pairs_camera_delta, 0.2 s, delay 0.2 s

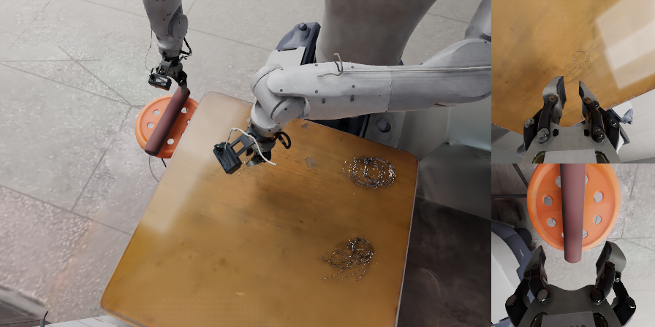R -272 -271 1145, -14 70 70, -94 -32 14, 97. L 16 -15 811, -20 50 84, -52 -78 33, 23. Camera 816, 0 -39 -92

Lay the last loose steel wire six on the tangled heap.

R: position x=+0 y=+0 z=+0 rotation rx=+0.0 ry=-0.1 rz=+0.0 grip=+1 | L: position x=-7 y=-5 z=+2 rotation rx=-0.1 ry=+0.0 rz=+0.7 grip=+1
